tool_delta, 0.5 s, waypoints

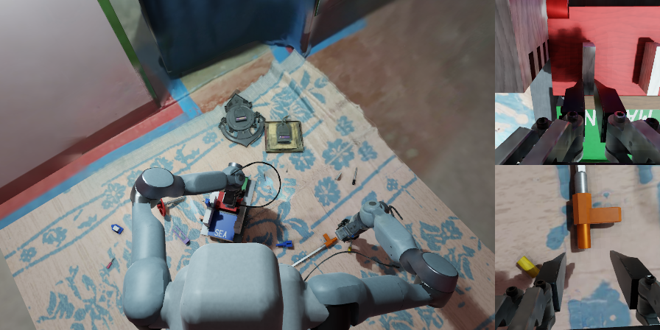R 418 1483 203, -18 98 -13, -50 2 86, 41. L -61 1479 380, 1 100 -1, -97 1 23, 9. Camera 1555, 0 94 35, 100 0 0

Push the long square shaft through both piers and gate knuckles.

R500500500500500500501 L500502509500500499491
